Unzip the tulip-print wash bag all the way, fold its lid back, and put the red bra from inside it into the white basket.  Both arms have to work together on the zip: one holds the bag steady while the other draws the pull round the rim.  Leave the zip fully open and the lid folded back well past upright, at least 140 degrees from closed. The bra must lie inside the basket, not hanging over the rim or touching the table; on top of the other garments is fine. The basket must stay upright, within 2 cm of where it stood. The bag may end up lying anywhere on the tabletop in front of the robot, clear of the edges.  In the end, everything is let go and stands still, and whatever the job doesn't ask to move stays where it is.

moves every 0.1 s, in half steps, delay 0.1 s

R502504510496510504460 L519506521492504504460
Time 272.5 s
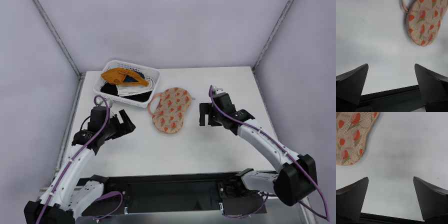C558 R546700369487575565599509509087 L454696358522571567590459514087

R503508520492518506460 L540512542484508507460
R505510528488526507460 L557514561479512511460
R506500536489532512484 L560504577479510513460
R508486544493536514488 L556496581483508513460
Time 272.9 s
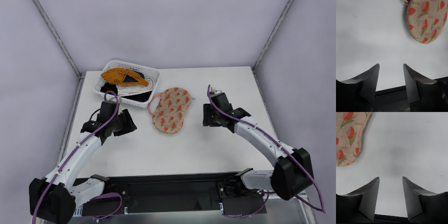C558 R546706370491580559599510501036 L462703363522582553593466512027

R508480546495538514500 L554482581489508512473
R506484546495538514500 L554488579487508511494
R508488544493538512500 L553500571481510513500
R512490543493538512500 L551506566479510515500
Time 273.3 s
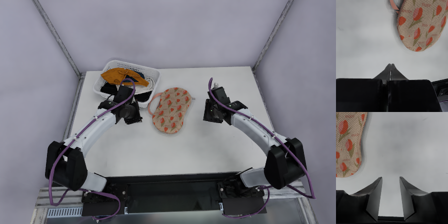C558 R546706375495583556598515487033 L470704373521587545595471510000

R512488545494538510500 L553508565485512515500
R514488545494540510500 L551510562489516514500
R512490545492538510500 L549510558495520514500
R514492543492540510500 L549512562501522512500
